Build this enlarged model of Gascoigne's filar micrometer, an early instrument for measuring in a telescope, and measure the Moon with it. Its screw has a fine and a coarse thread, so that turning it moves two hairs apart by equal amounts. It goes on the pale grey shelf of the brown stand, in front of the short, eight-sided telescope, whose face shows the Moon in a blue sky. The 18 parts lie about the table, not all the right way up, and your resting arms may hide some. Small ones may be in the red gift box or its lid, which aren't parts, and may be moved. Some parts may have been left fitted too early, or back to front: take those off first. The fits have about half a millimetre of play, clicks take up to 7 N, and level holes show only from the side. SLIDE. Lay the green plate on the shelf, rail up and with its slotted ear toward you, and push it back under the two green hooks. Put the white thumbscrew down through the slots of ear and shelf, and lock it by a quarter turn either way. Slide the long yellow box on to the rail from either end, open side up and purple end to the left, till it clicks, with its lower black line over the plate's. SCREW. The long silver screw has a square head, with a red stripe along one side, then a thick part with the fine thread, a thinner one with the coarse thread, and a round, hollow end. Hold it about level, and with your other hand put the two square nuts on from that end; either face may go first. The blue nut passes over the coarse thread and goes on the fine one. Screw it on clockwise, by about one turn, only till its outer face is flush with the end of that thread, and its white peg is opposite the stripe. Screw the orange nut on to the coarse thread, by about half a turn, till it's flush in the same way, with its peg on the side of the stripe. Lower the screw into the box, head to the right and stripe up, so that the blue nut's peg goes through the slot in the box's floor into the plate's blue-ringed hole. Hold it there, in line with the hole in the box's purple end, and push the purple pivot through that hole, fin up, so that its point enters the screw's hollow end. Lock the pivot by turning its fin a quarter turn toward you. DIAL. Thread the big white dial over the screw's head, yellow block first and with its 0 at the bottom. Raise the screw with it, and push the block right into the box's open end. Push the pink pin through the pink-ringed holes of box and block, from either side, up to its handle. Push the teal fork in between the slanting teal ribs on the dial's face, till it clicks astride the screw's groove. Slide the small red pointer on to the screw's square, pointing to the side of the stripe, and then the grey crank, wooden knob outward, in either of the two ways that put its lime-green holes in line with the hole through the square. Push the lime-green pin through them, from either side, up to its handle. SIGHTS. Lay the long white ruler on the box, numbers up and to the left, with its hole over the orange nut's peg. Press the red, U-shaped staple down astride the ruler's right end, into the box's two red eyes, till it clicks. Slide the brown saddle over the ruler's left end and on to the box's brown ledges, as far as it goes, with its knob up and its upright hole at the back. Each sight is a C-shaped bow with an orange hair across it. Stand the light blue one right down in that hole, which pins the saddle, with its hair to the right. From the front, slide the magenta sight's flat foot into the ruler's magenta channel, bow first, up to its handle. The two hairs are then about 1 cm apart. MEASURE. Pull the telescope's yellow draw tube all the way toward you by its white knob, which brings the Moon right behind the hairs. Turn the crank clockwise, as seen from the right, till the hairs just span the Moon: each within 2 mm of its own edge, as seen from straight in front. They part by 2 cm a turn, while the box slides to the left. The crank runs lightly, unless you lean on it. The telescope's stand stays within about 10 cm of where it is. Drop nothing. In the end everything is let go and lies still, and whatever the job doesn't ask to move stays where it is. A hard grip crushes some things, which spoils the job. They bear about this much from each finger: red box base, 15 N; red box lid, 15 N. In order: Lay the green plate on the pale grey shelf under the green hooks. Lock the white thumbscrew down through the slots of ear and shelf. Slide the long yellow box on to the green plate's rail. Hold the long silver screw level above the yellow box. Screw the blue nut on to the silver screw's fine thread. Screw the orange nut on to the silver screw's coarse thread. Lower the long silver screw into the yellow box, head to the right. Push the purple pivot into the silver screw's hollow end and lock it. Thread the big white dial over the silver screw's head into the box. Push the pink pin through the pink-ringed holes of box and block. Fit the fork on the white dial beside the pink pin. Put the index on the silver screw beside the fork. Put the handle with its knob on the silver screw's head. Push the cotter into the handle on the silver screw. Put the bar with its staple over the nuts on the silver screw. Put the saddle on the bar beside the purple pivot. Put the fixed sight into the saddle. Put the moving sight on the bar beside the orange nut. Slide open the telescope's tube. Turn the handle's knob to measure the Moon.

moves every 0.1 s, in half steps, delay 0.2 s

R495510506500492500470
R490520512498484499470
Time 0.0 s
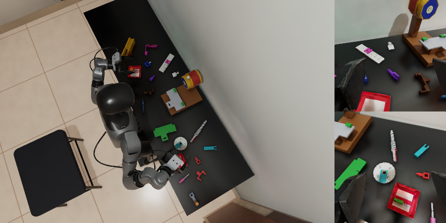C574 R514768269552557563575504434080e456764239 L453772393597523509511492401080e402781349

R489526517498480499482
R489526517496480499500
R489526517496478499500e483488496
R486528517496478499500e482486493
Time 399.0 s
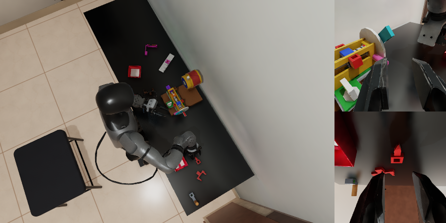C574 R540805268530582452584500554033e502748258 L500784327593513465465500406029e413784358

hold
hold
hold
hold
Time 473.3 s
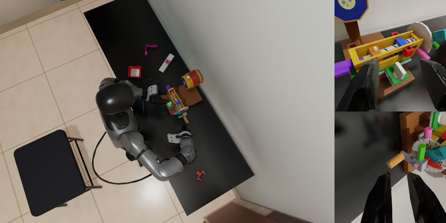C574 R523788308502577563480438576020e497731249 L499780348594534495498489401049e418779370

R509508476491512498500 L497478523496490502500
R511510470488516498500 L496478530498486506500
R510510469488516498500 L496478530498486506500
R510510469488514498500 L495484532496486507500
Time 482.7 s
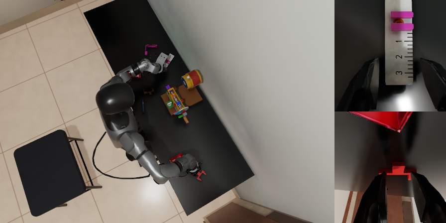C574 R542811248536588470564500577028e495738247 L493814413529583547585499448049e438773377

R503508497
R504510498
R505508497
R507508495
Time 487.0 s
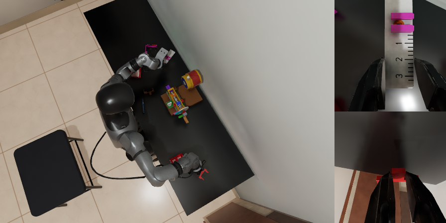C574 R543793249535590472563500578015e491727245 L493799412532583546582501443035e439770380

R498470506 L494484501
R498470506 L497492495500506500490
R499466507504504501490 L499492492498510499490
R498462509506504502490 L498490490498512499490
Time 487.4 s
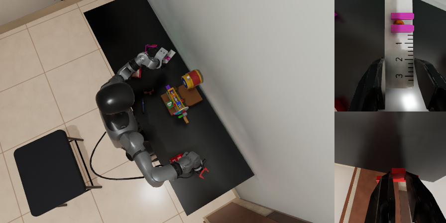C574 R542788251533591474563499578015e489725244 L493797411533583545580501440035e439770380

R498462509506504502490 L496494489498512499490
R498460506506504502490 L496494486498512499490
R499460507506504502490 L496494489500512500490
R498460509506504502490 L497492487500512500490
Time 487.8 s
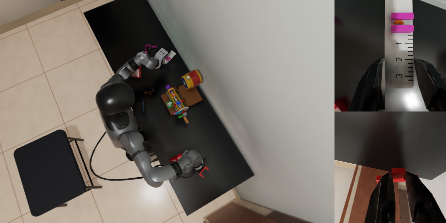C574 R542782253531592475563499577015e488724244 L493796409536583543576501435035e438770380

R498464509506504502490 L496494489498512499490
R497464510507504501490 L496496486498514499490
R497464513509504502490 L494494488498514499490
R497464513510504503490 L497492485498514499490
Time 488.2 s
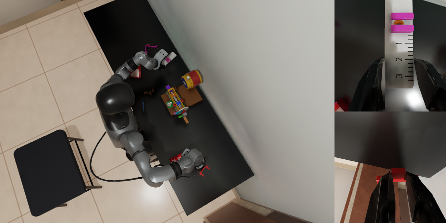C574 R541777254529593477564499577015e488723244 L492795407539583541571501430035e437770381

R497464516509504505490 L496492486498514499490e479484514
R496464517509502505490 L494494485498516499490e477482515
R496464520510502503490 L495496483499516502490
R496470517510502503490 L501500480496514499490
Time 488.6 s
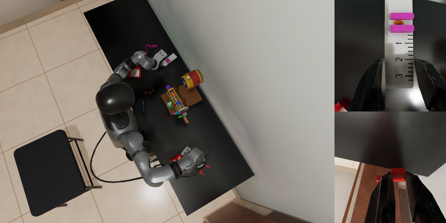C574 R541772256526594479565498576015e488722244 L491794406542582538566501425035e435768382

R496474520512502504490 L495498483497514500490
R494476526512502507490 L495494483498516499490
R495474532514502509490 L494492482500518500490e481484510
R493474533515504507490 L494492482498518499490e480482512
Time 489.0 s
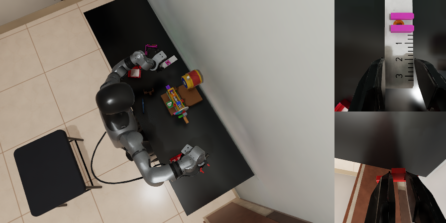C574 R540767258523596483566497575015e488722245 L491794403545583534559501419035e433767383

R493474531515504507490 L493494484499516502490
R494480523512504504490 L497498482496512499490
R493486528513502506490 L494496485497514500490
R492488532514504509490 L494494485497514500490
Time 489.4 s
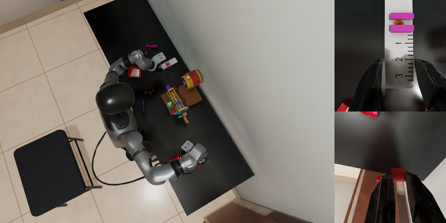C574 R539764263519597488567496574015e490722246 L490793400548583529551501414035e430764384

R491488539518504510490 L494490485500516500490e480472512
R491488539518504510490 L494492482500516500490e477468512
R489492535517504511490 L495494481499518502490
R490498528513504513490 L498498480496514499490
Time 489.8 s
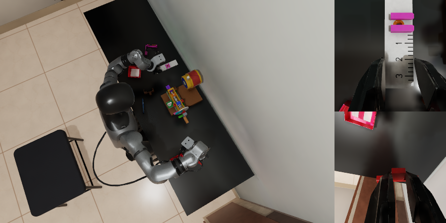C574 R538762268515599494569494573015e492722247 L490791398550583525542502409035e428762385

R488504524513506513490 L494496488497512500490
R487506528514506514490 L494494492500512500490
R487504535516504513490 L494492492500514500490e484474507
R487498541517502514490 L492490491501514498490e481470508
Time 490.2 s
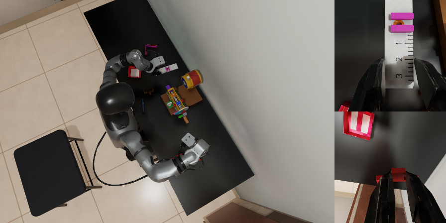C574 R536761272509600500570493571015e493721248 L489791394552583518533500406035e426759387

R488496540517504511490 L492492491501514498490
R489498535515504510490 L497496485498512499490
R489500532514504511490 L496494492500512500490
R490496538517502511490 L497492495500512500490e489478504
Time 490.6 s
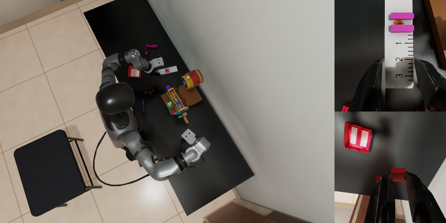C574 R534761278503600507572493569016e494720250 L488790391554583513524500403035e424756388

R489496542518502512490 L497490495501512498490e488474506
R490494541518504512490 L497490495501512498490
R489494542518504512490 L497492487498514499490
R491494536515504510490 L495494493500512500490
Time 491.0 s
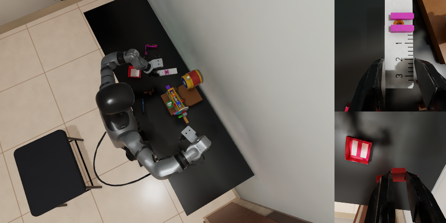C574 R533762283496599514574493567016e495721251 L488789389555583509515500401035e423753388

R491494536516504508490 L495492496503512500490
R491494539518502510490 L500492497503512500490e493480502
R490492544520502511490 L500492497503512500490e495476503
R490492544520502511490e507490513 L501492496500512500490
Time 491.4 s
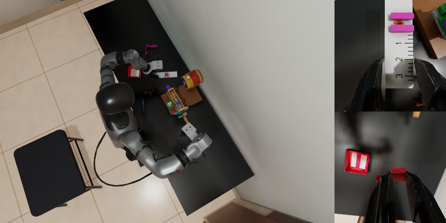C574 R531762288491597521576493565016e496721252 L487789386556583503505500400035e422752388

R491490542520504511490e506488512 L502492491498514499490
R491496534516504513490 L500492497501512498490
R489502532514504514490 L498494499503510500490
R490494538517504511490 L501492498503512500490
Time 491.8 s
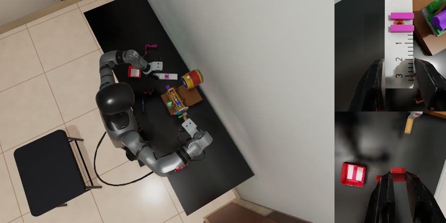C574 R530761294486595529577492563016e497720254 L488787384556583497496500400035e422749389

R490494541518504512490 L504490498500512500490e500480503
R489492542518504512490 L503492500502514501490e500478503
R490492544518504512490 L504494498500512500490
R492488538518504510490 L504496498500510500490
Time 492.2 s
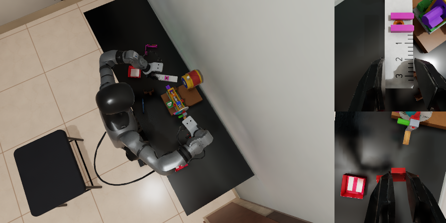C574 R528762299480591536579493561016e499720255 L488786382555583493486500401035e422747389

R492490538518504510490 L506494499501510498490
R491488539518504510490 L507492501501512498490
R490488544520504511490 L507492501501512498490
R489488545520504511490 L509492502503512500490
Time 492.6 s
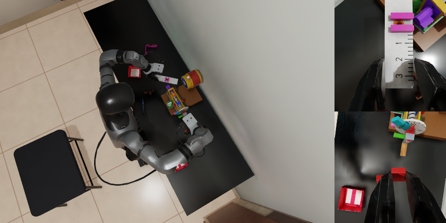C574 R526762304476587543581494559016e500721257 L489786380554583487478499403035e423746389

R487488544518502512490 L507492501503512500490
R490488538517502511490 L506494502503510500490
R491488539518502510490 L506494499500512500490
R494486539518504510490 L509492502501512498490
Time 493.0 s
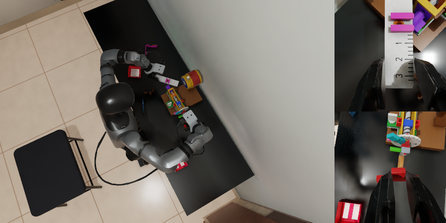C574 R525762310471582549582495557016e501722258 L490785379553583483468500405035e425745390

R491486542520504511490 L509492502501512498490
R491484542520504511490 L509494502501512498490
R490484544520504511490 L510492500501512498490
R491484539518504510490 L510492503501510498490
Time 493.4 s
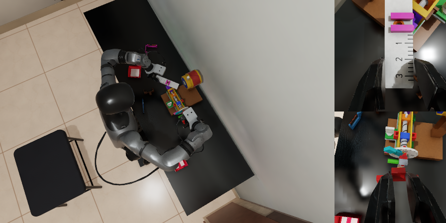C574 R523762316467576556583496555016e502723260 L491784377550583477459500409035e426744390

R491488536518504510490 L509492502500510500490
R490492538520504511490 L509492502500510500490
R489494542520502511490 L510492500501510498490
R490492544520502511490e509504515 L510494500501512498490
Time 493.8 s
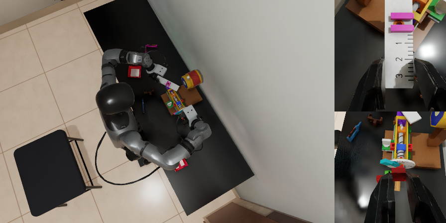C574 R522762321465570562585496552016e503724261 L492783375548583473451500413035e427744390

R490490544520502511490 L512492502500512497490
R494492536517504511490 L510492503500510497490
R495496535518504510490 L510492503501510498490
R495502535518504510490 L512492502501510498490
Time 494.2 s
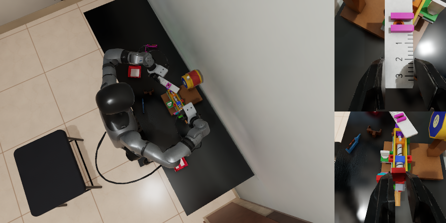C574 R520764327461562568586498551016e505726263 L493782374545583468442500418035e429743390

R495504535518504510490 L512492502501510498490
R495500537518504510490 L509492502500508500490
R497498536519504508490 L509492502500508497490
R495498537519504508490 L510492503500510497490
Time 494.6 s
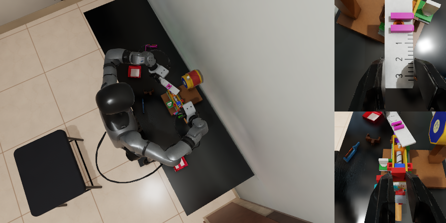C574 R518768332459556572587500550016e506730265 L494781372542584465436500423035e431743390

R497498536518504507490 L512492502500510497490
R500492526515504504490 L517486495501520498490
R503486515510502503490 L518484491501528498490
R505482509507502501490 L515488494501524498490
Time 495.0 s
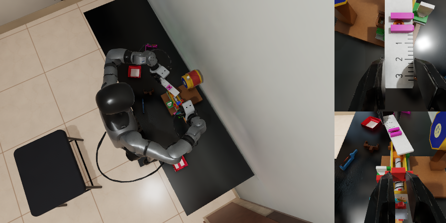C574 R517771336457549576587501549016e507733267 L495780370539583460429500430035e433743390

R504482508507502501490 L514490496501522498490
R502482510507502501490 L515488494501522498490
R501482508507502501490 L518486494501524498490
R502486507 L513490500501514498490
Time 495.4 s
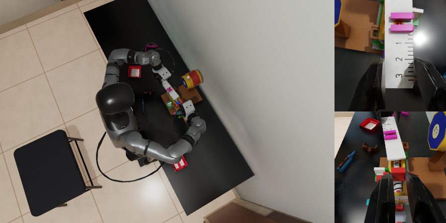C574 R517770337458549577588501548016e508733268 L497779368532583455419500442035e437743390

R502490504 L512498502500506497490
R502494501 L513502503
R502496501 L516504500
L514506501498498499490
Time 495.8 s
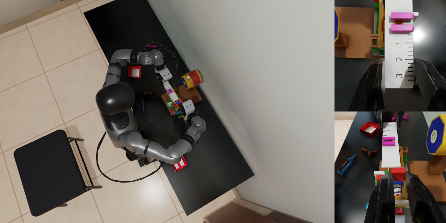C574 R517769337458547578588500548016e508733268 L498778366527584453413500451035e440743389

L513504503
L513504503498498499490
L513502503
L513504503500498497490
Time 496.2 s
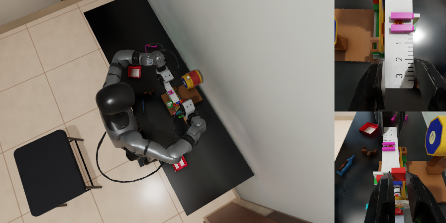C574 R517769337458546578588500547016e508733267 L500780365526584452412500452035e442744389

L512502504
L512502504500500497490
L510502503
L512502502
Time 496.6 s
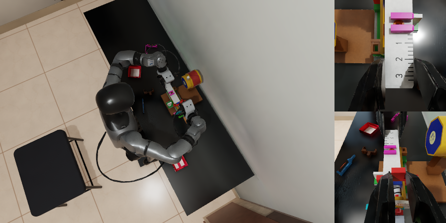C574 R517769338458546578588500547016e508733267 L501782365526584452412500453035e443745389

L512502502
L512502502
L513502503
L512502504500498497490
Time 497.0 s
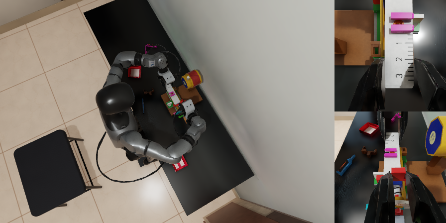C574 R517769337458546578588500547016e508733267 L502783364525584451412499453035e444746388

L509500505e503494500
L508496506
L506494505
L506492502
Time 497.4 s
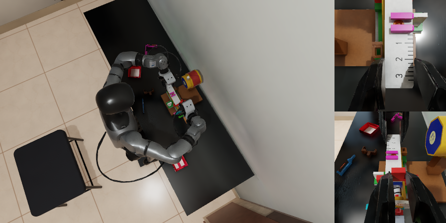C574 R517769337458546578588500547016e508733267 L503784364525584452411500454035e445746388

L506492502
L506492502
L505494504
L503496503
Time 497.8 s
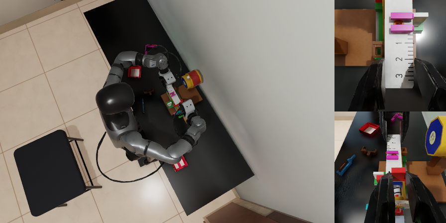C574 R517769337458546578588500547016e508733267 L503784364526584452411500453035e445746388

hold
hold
hold
hold
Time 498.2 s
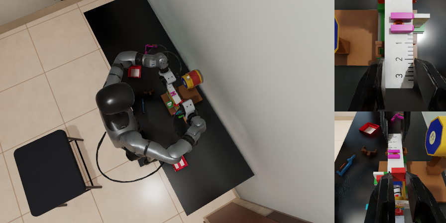C574 R517769337458546578588500547016e508733267 L503784365527584452412501453035e445745388

L500504500497500500490
L500508500
L500508500
L498510499496500502490
L498512496
L498512496
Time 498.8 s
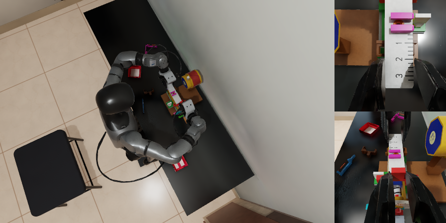C574 R517769337458546578588500547016e508733267 L503784365527583451412500452035e445746388

L500512497
L500508497
L500508497
L497506497
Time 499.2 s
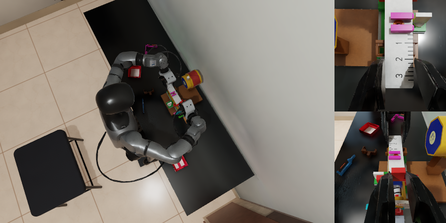C574 R517769337458546578588500547016e508733267 L504785365527582450412500452035e445746388

L497506497
L497506497
L497504497
L498504499
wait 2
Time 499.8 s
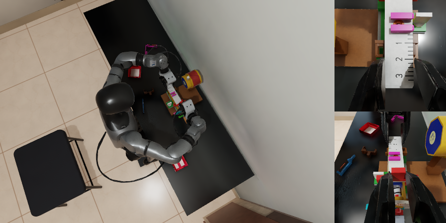C574 R517769337458546578588500547016e508733267 L503786365526582450412499452035e445747388

hold
hold
L499504502
L497504500
hold
L499504502
L499504502
L499504502
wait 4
L497502500500500500514
L499502502500500500514
L499502502502500501512
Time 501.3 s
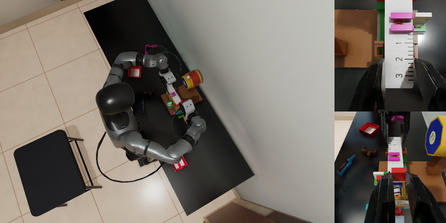C574 R517769337458546578588500547016e508733267 L503786365527582449412500453035e445747388

L503492500
L504490498
L503494500
L503496500
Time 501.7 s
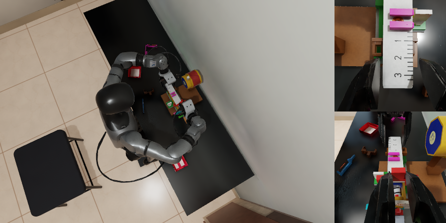C574 R517769337458546578588500547016e508733267 L503787365526582450412498452047e445747388

hold
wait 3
R496508507 L499488504
R493516515 L495478509
R491526521 L494472513
